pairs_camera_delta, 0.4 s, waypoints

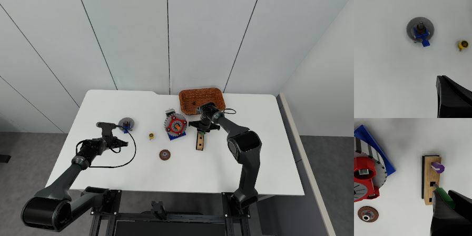R 143 77 1019, -1 52 86, 99 13 -7, 18. L -308 114 911, 3 2 100, 99 10 -3, 0. Camera 1014, 2 -52 -85

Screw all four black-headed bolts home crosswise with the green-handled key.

R: position x=+1 y=+3 z=+0 rotation rx=-0.7 ry=+0.4 rz=-0.2 grip=-18 | L: position x=+0 y=+0 z=+0 rotation rx=+0.1 ry=-0.1 rz=+0.1
